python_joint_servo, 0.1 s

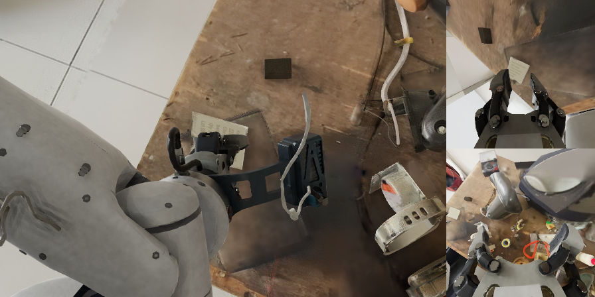R joints -97 -35 122 -107 -18 -24 71, 453 -433 223, 73 33 -59, 40 -92 -1, 126. L joints 14 -90 21 -100 41 44 -76, 352 -52 37, 55 -1 -84, -77 -39 -50, 39. Camera 206 -143 705, 23 15 -96, 33 -94 -7
right.servo_j([-1.689, -0.604, 2.137, -1.863, -0.314, -0.418, 1.244])
right.gripper.move(0.126)
left.servo_j([0.242, -1.569, 0.372, -1.744, 0.708, 0.761, -1.329])
left.gripper.move(0.039)

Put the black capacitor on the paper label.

left.servo_j([0.239, -1.557, 0.361, -1.750, 0.696, 0.747, -1.325])
left.gripper.move(0.040)
